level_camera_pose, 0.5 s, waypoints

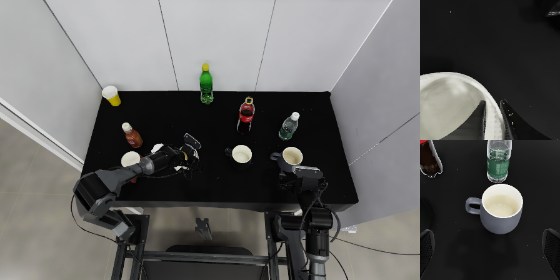R 288 778 272, 7 61 79, 100 -1 -8, 98. L -81 910 384, 35 88 31, 76 -7 -65, 11. Camera 977, -2 88 47, 100 2 0
R572695318507561579600499492098 L480728346535588531576493435011

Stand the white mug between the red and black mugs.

R572696318507562578600499492098 L480728346535588531575493434000
